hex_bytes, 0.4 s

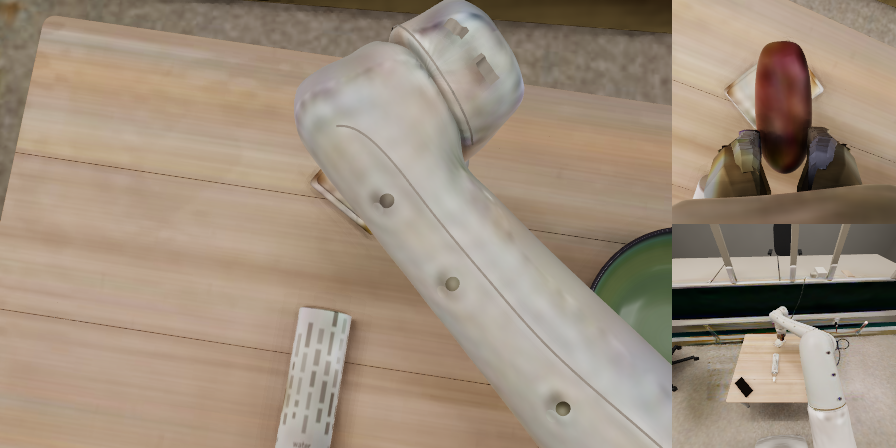R 55 764 174, 1 100 8, 97 -3 22, 35. Camera 881, 0 99 16, 100 0 0

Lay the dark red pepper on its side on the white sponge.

8427FF8DB80480C804FFF
